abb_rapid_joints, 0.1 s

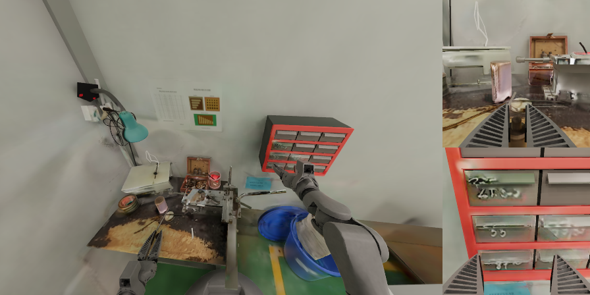R joints -77 3 8 -149 2 -50 0, 550 -309 319, 94 -13 -31, -13 -99 0, 99. L joints 89 -1 -18 -69 -12 -49 -24, 344 342 54, 99 1 -15, 1 -100 -1, 23. Base. Camera 58 27 757, 84 0 -54, 0 -100 1
T_ROB_R: MoveAbsJ [-77.0,2.6,8.0,-148.8,1.9,-49.7,-0.3], vmax, fine, tool0;
T_ROB_R: g_MoveTo 99.4;
T_ROB_L: MoveAbsJ [88.7,-1.2,-17.7,-69.5,-11.5,-49.1,-24.3], vmax, fine, tool0;
T_ROB_L: g_MoveTo 22.6;
Set_base [0.0,0.0,0.0];

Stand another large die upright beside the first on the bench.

T_ROB_L: MoveAbsJ [92.3,-1.7,-17.6,-78.6,-11.3,-43.3,-22.5], vmax, fine, tool0;
T_ROB_L: g_MoveTo 23.7;
Set_base [-0.1,0.0,0.0];
